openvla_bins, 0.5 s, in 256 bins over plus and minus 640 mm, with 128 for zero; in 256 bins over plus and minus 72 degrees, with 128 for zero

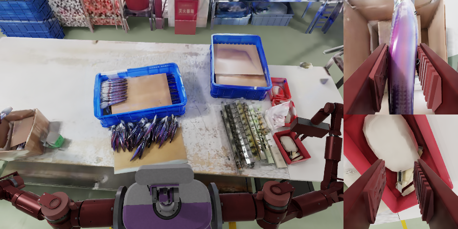R 746 137 1222, 3 57 82, 96 23 -19, 24. L -958 40 1137, -5 5 100, 99 -12 5, 22. Camera 1221, -2 -57 -82

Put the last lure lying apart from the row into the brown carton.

128 128 128 128 128 128 66 127 130 128 127 128 128 0
